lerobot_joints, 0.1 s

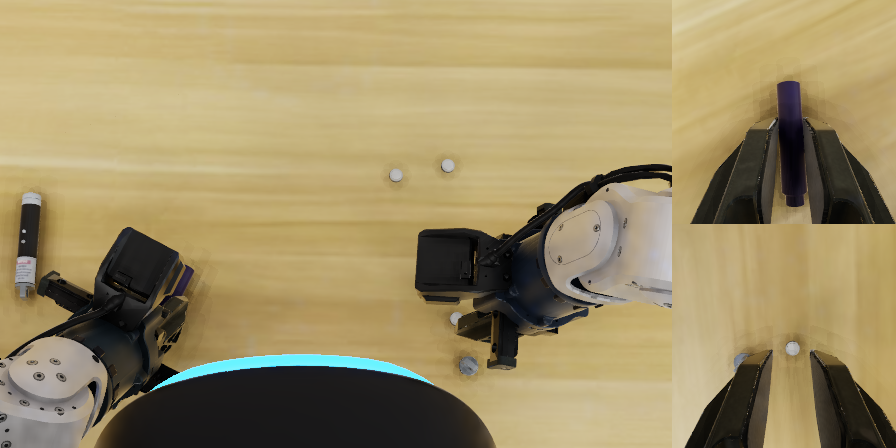R joints -65 -67 97 -28 55 36 17, 196 -91 32, 1 38 -93, 100 -7 -1, 19. L joints 2 53 -37 -41 -70 49 39, 202 101 22, 55 -28 -79, -45 -89 1, 13. Camera 0 1 842, 30 -1 -95, 1 -100 1
{"right_j1.pos": -65.2, "right_j2.pos": -67.2, "right_j3.pos": 97.3, "right_j4.pos": -28.4, "right_j5.pos": 55.0, "right_j6.pos": 36.0, "right_j7.pos": 16.5, "right_grip.pos": 23, "left_j1.pos": 2.0, "left_j2.pos": 53.4, "left_j3.pos": -36.9, "left_j4.pos": -41.5, "left_j5.pos": -70.1, "left_j6.pos": 48.9, "left_j7.pos": 39.4, "left_grip.pos": 15}

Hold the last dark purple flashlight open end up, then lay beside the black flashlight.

{"right_j1.pos": -65.2, "right_j2.pos": -67.2, "right_j3.pos": 97.3, "right_j4.pos": -28.4, "right_j5.pos": 55.0, "right_j6.pos": 36.0, "right_j7.pos": 16.5, "right_grip.pos": 23, "left_j1.pos": -4.7, "left_j2.pos": 58.4, "left_j3.pos": -39.4, "left_j4.pos": -37.6, "left_j5.pos": -63.7, "left_j6.pos": 49.3, "left_j7.pos": 21.9, "left_grip.pos": 0}
